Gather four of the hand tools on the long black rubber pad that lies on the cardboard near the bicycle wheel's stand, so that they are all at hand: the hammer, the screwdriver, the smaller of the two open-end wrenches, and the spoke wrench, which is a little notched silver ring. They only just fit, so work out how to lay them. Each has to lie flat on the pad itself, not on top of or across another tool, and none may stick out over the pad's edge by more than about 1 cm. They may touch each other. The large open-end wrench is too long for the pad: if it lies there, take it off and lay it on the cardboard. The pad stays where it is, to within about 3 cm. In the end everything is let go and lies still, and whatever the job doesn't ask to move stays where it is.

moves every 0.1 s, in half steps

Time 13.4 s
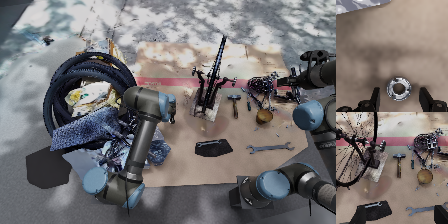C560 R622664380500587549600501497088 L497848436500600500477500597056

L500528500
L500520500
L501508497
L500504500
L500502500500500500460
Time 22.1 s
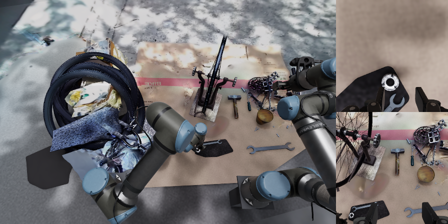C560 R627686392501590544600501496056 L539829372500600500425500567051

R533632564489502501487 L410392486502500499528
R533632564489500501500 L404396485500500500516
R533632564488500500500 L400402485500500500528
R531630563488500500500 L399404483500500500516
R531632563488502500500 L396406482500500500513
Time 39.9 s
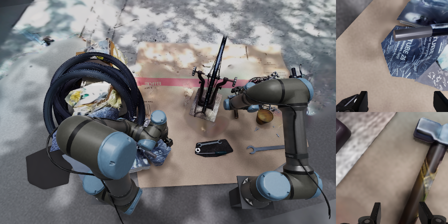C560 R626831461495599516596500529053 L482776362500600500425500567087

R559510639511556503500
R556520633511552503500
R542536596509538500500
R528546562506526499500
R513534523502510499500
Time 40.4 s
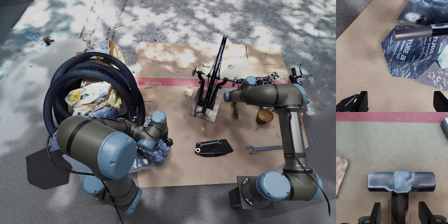C560 R635837483501597523600500498053 L482776362500600500425500567087

R506514510
R503500498
hold
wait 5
R502512495
R502528487
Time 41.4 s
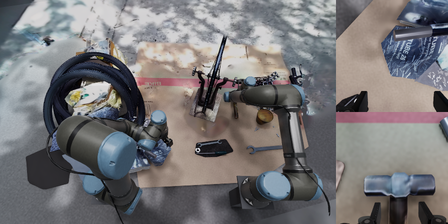C560 R636839485501597524600500496053 L482776362500600500425500567087

R500534488
R500532491
R499524498
R500522500
R500522500
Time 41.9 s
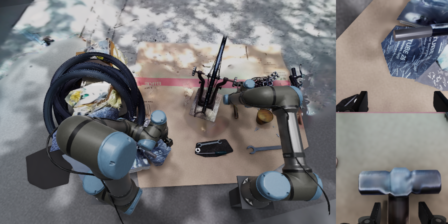C560 R636845483501597524600500496053 L482776362500600500425500567087

R500524500
R500524500
R500524500
R499522498
R500522500
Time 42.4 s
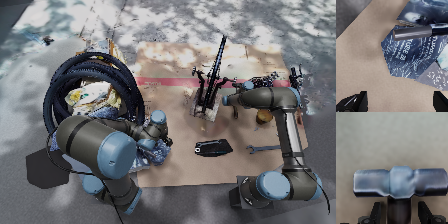C560 R636850483501597524600500496053 L482776362500600500425500567087

R499514507
R499508514
R499502514
R500502512
R499500507500500500460
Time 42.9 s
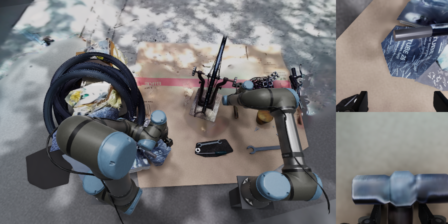C560 R636851486501597524600500496052 L482776362500600500425500567087

R500498504500500500460
R500498500500500500460
R500496500500500500463
R501496502500500500467
R501496502500500500467
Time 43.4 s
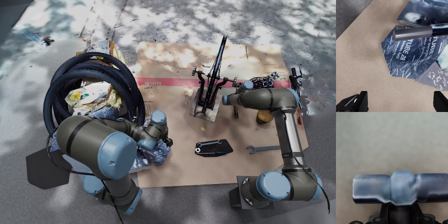C560 R636851485501597523600500496033 L482776362500600500425500567087

R499496503502500499467
R499496503
R500496504
R497496504
R497496504
hold
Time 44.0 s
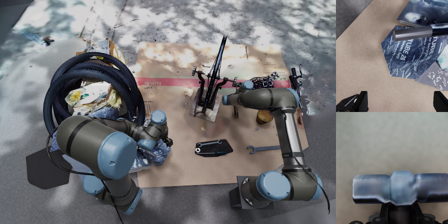C560 R636850486501597524600499496033 L482776362500600500425500567087

hold
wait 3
R500478500
R500454500
R495422482503504501490
R490408466504506500490
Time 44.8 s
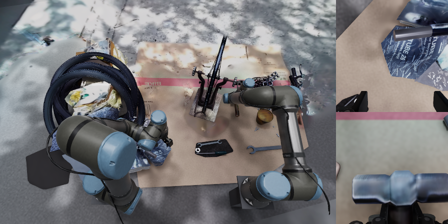C560 R636843485501597524600500496033 L482776362500600500425500567087

R474420425511512499490
R465440396514514497490
R455472367516518496490
R456484369518520495490
R452498364516526496490
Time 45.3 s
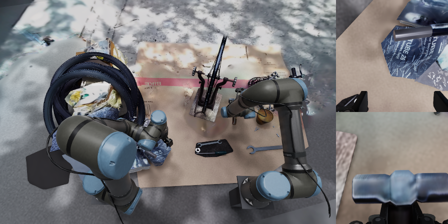C560 R627830458508593536598498482033 L482776362500600500425500567087

R452502364511532496490
R452502364505540497490
R452502364502544499490
R451500363499552503490
R449502364496556505490
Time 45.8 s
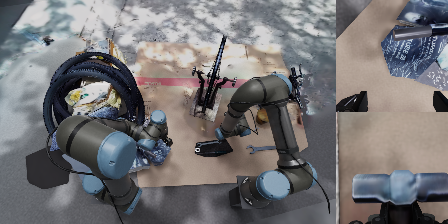C560 R615831427521592533586498449033 L482776362500600500425500567087

R449502364494562506490
R449502364492564507490
R449500364491566509490
R449500364493568513490
R453502375493564513490
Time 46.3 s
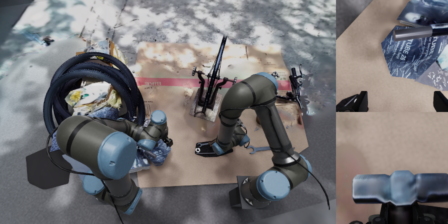C560 R604830399527595517554500416033 L482776362500600500425500567087

R458502388495558512490
R468500419496544509490
R476500436498534508490
R490502469500516504490
R498502485498506501490
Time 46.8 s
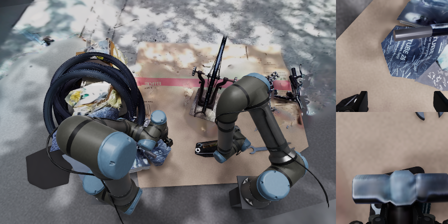C560 R596830381523597506522501403033 L482776362500600500425500567087

R505504497
R504502495
hold
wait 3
R502526499
R501550497
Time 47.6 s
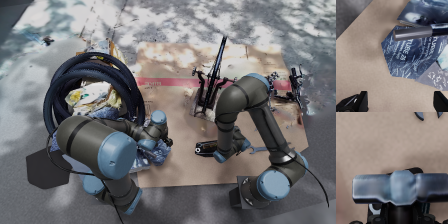C560 R597831380523597505522500403033 L482776362500600500425500567087

R498570501
R497570499
R498554501
R500538500
R498526501
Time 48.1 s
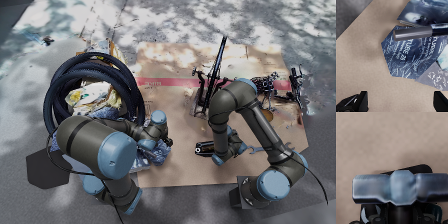C560 R597845380523597505522500403033 L482776362500600500425500567087

R498526501
R498520501
R498514501
R498506501501500502514
R498504501501500502508
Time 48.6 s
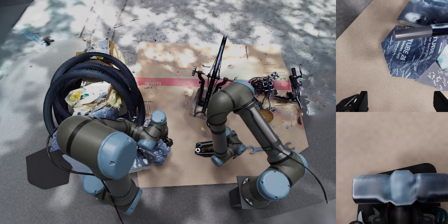C560 R597849380523597505522500403033 L482776362500600500425500567087

R496500500500500500508
R494500497
R492498498
R494498501
hold
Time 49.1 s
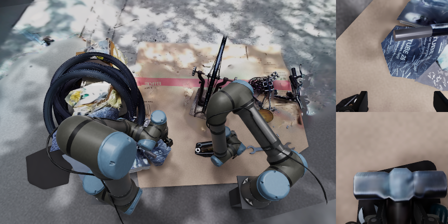C560 R596849380523597505522500402041 L482776362500600500425500567087

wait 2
R498470501
R498442501
R498396492499500510500
R496374484496500518500
R491356468492500534500
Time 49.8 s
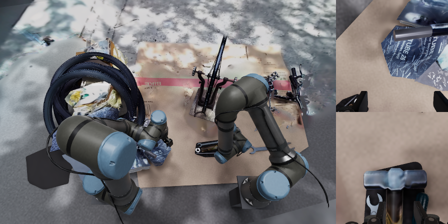C560 R595829378516599504522500403041 L482776362500600500425500567087

R485358458490500544500
R483362450489500554523
R482366448488500557523
R485394458490500547540
R489418467491500537534
